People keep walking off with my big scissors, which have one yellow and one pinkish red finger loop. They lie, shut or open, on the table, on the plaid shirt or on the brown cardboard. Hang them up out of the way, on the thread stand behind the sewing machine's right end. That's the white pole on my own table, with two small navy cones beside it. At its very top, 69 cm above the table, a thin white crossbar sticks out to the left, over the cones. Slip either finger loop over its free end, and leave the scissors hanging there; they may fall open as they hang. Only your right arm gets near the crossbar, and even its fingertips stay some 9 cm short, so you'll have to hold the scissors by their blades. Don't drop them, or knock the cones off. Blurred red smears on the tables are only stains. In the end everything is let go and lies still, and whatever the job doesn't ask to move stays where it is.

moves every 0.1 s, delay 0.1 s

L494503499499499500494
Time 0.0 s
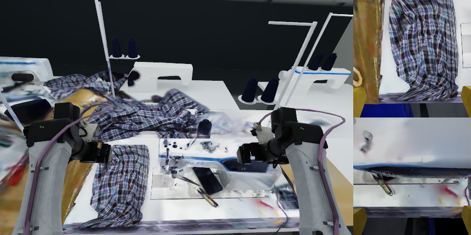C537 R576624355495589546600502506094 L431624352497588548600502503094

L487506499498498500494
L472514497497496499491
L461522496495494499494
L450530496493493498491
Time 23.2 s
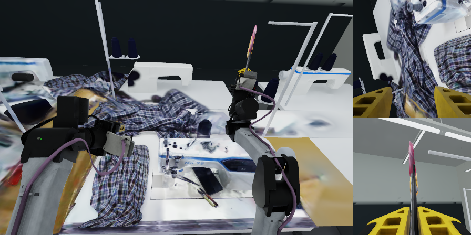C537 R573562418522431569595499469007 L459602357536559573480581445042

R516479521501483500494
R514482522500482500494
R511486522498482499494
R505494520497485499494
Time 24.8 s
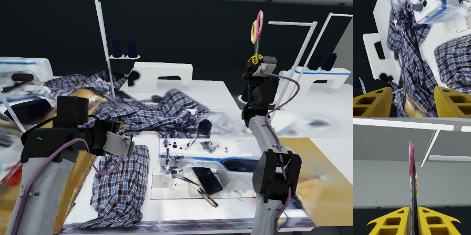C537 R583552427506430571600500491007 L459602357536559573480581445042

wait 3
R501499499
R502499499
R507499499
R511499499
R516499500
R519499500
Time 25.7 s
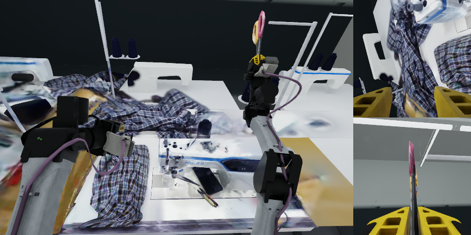C537 R585552427507430571600500490007 L459602357536559573480581445042

R521499501
R521499501
R521500501
R521501500
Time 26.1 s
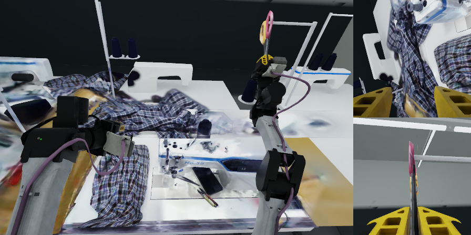C537 R593552427507430571599500489007 L459602357536559573480581445042

R522503498
R523505497
R521505495
R519506494
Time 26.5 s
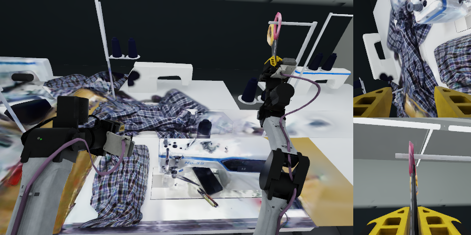C537 R602552426508430571599500489007 L459602357536559573480581445042

R513507496
R508508497
R503507499
R500505500
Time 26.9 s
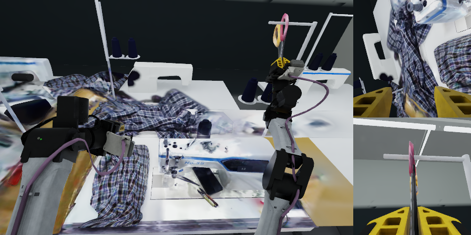C537 R607553425507430571599500490007 L459602357536559573480581445042

R499504500
R499504499
R500504499
R500504500
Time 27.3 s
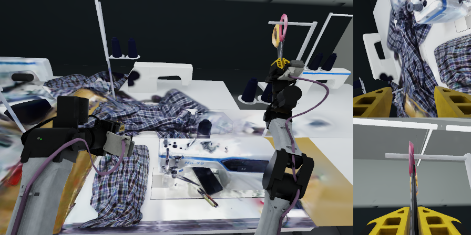C537 R607553425506430571600499491007 L459602357536559573480581445042

R500503500
hold
hold
hold
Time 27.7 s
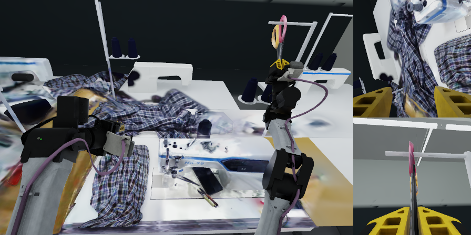C537 R607555425506430571600500492007 L459602357536559573480581445042

R499499499
R499498499
R500499499500500500540
R500498499500500500540
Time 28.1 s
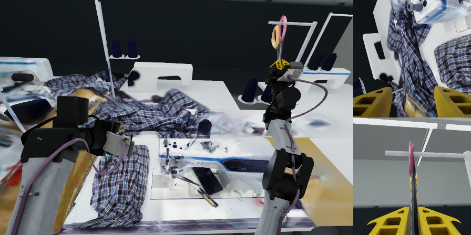C537 R607555425506430571600500492013 L459602357536559573480581445042

R500499500500500500532
R500501502499500501506
R501502502
R501502502
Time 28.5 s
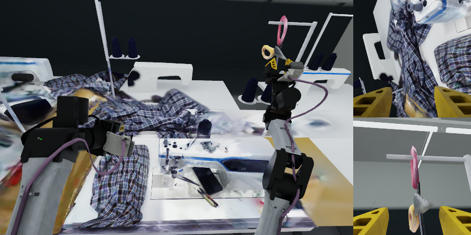C537 R606554424505428570600499492050 L459602357536559573480581445042

R501502502
R501502502
R500502498
R500502493
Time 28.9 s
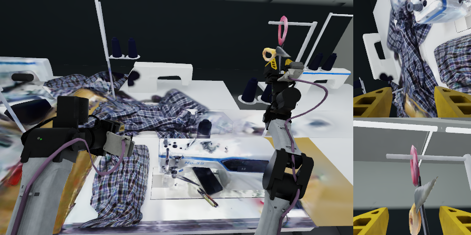C537 R606554424505429570600499492050 L459602357536559573480581445042

R499502480498500500500
R497498466498500500500
R495489446496500499500
R493481432495500498500
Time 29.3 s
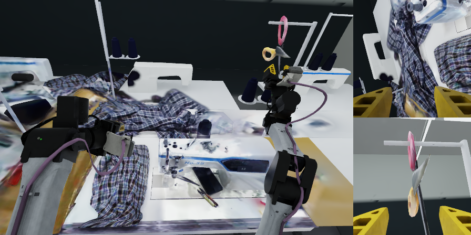C537 R607560422508435576600502491050 L459602357536559573480581445042

R491480430491499498500
R490484436488498499500
R492496458487498499500
R496509479485497500500
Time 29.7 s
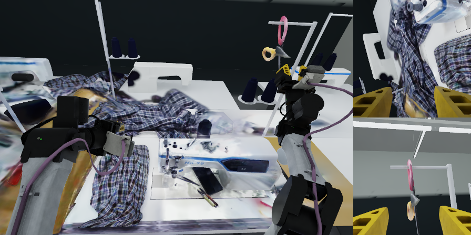C537 R605550397509438578599501489050 L459602357536559573480581445042

R500520501487497501500
R503525512488498502500
R503522513491498502500
R501514508495498500500
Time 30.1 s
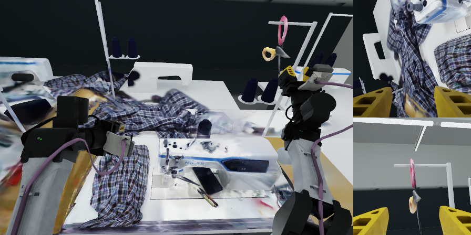C537 R604551393509445583599500490050 L459602357536559573480581445042

R500509505497498499500
R499507504
R500505503
R500503502
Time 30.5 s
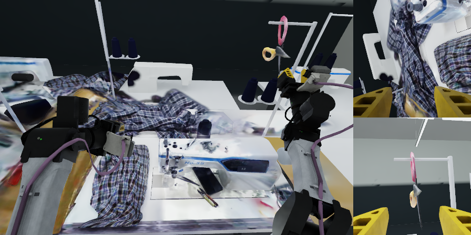C537 R604553394508448585600500491050 L459602357536559573480581445042

R501503502
R501502502
R501502502
R501501502
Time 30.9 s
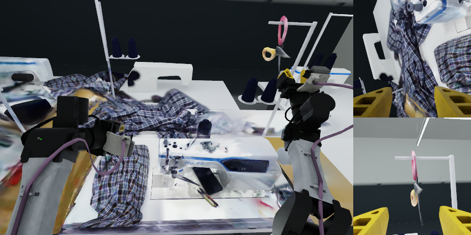C537 R604554394507448585600500492050 L459602357536559573480581445042

R501501501
hold
hold
hold
hold
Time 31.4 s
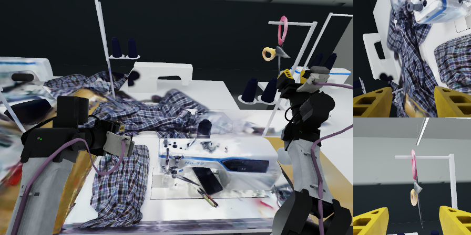C537 R604554394507449586600500492050 L459602357536559573480581445042

hold
hold
hold
hold
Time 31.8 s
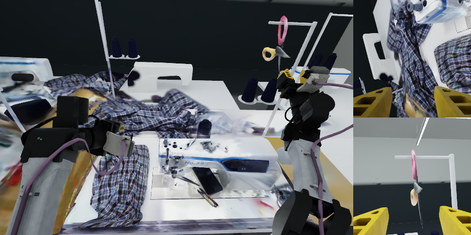C537 R604554394507449586600500492050 L459602357536559573480581445042

hold
hold
hold
hold
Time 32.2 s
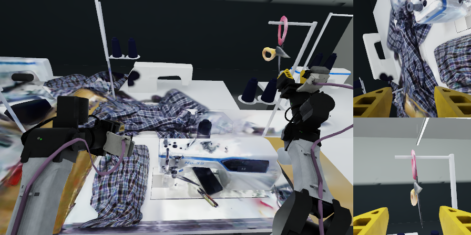C537 R604554394507449586600500492050 L459602357536559573480581445042

hold
hold
hold
hold
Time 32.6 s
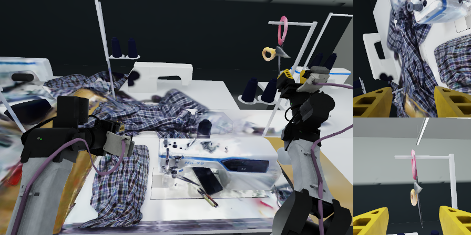C537 R604554394507449586600500492050 L459602357536559573480581445042

done
